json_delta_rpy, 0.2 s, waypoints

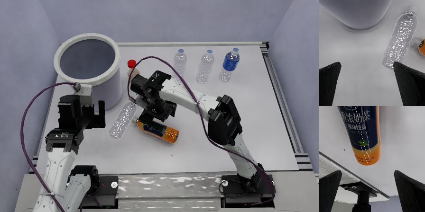R 228 11 115, -5 -3 -100, 87 -48 -3, 86. L 233 301 181, 78 -3 -63, -5 -100 -1, 86. Camera -168 46 964, 49 -1 -87, -1 -100 0

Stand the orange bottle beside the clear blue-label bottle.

{"right": {"position": {"x": 0.7, "y": 10.7, "z": -4.1}, "rotation": {"roll": 0.1, "pitch": -1.5, "yaw": 2.1}}, "left": {"position": {"x": -6.9, "y": 15.5, "z": 1.6}, "rotation": {"roll": 0.0, "pitch": 2.1, "yaw": 5.0}}}
